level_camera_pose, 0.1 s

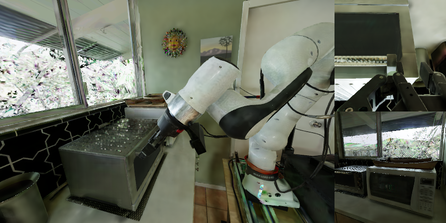R -80 213 340, -65 75 14, -25 -3 -97, 32. Camera 477, -1 23 97, 100 4 0
R480553335435575514475497403032

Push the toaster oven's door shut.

R488541337434573517475500403068
